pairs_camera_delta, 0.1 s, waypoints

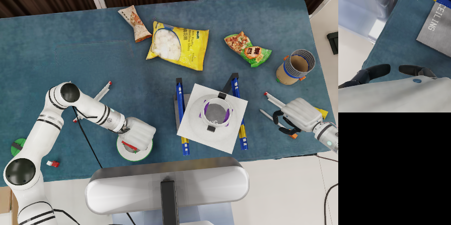R 364 46 964, -36 42 83, -54 -82 19, 13, tips 2 103 113, -13 117 145, -18 69 92, -34 75 80, -50 77 69. L -123 91 967, -32 27 91, 86 49 15, 37, tips -1 95 122, 17 129 147, 21 69 88, 37 74 78, 53 78 69. Camera 1119, 0 -23 -97

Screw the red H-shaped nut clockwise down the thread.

R: position x=-1 y=-1 z=-1 rotation rx=+0.0 ry=+0.0 rz=+0.0 grip=+4 thumb thumb_x=+0 thumb_y=+1 thumb_z=-2 index index_x=+0 index_y=+0 index_z=+0 | L: position x=-15 y=-22 z=-70 rotation rx=+1.8 ry=-0.9 rz=-7.9 grip=+5 thumb thumb_x=+0 thumb_y=+0 thumb_z=+0 index index_x=+0 index_y=+0 index_z=+0
